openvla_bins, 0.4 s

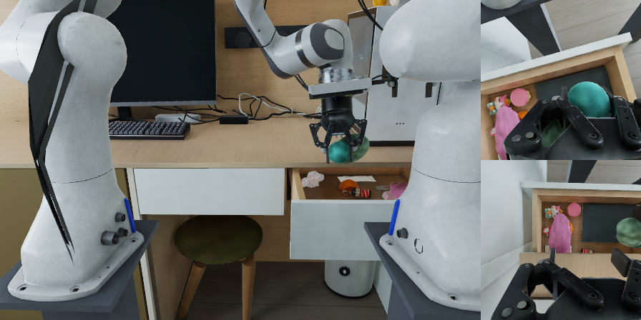R 433 -161 866, 0 99 10, -100 -1 5, 80. L 246 -2 850, 2 100 -10, -94 5 33, 51. Camera 348, -3 -94 -34

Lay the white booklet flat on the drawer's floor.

128 128 128 129 129 128 232 132 166 141 128 128 129 35
